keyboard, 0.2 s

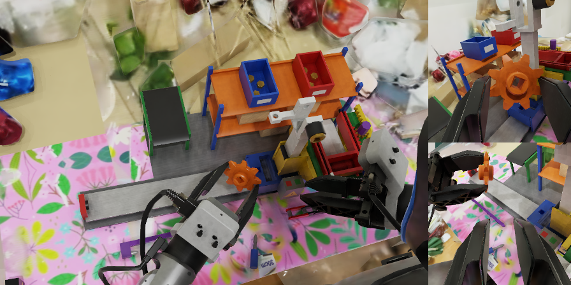R 180 570 224, -86 43 28, 43 31 85, 21. L 87 576 238, 56 -3 83, 82 20 -54, 42. Camera 715, 9 89 45, 100 -10 0

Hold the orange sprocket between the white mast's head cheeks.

R> a1 r1 s2 e1 j1 L> d4 f2 s4 i1 e1 x19
